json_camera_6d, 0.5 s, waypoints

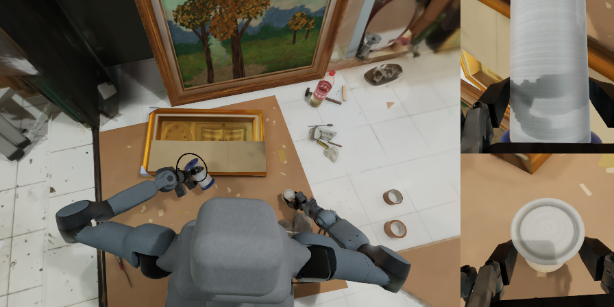R 340 246 1392, -43 -24 87, 79 -57 22, 62. L -181 97 1317, 35 -9 93, -83 43 35, 75. Camera 1446, 0 -37 -93
{"right": {"position": [0.340, 0.246, 1.392], "rotation": [-0.444, -0.783, -0.436, 0.788, -0.573, 0.224], "gripper": 0.062}, "left": {"position": [-0.181, 0.097, 1.317], "rotation": [0.433, 0.899, -0.071, -0.832, 0.428, 0.352], "gripper": 0.075}}

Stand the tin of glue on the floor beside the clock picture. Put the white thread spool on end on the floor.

{"right": {"position": [0.340, 0.247, 1.392], "rotation": [-0.442, -0.785, -0.433, 0.791, -0.569, 0.224], "gripper": 0.021}, "left": {"position": [-0.108, 0.160, 1.306], "rotation": [0.029, 0.954, 0.300, -0.882, -0.116, 0.456], "gripper": 0.033}}
